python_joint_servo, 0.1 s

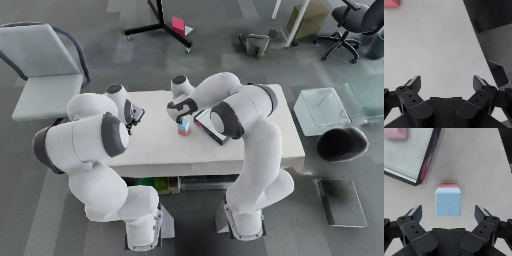R joints 15 24 12 -121 -10 144 107, 519 9 180, 1 -2 -100, -88 47 -2, 85. L joints 2 2 4 -145 -1 147 79, 456 294 216, -1 -1 -100, -88 48 0, 85. Camera -162 -6 1209, 51 -2 -86, -8 -100 -2
right.servo_j([0.259, 0.416, 0.208, -2.107, -0.177, 2.508, 1.871])
right.gripper.move(0.085)
left.servo_j([0.030, 0.039, 0.064, -2.531, -0.009, 2.564, 1.384])
left.gripper.move(0.085)

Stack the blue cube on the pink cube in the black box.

right.servo_j([0.257, 0.465, 0.215, -2.064, -0.163, 2.506, 1.861])
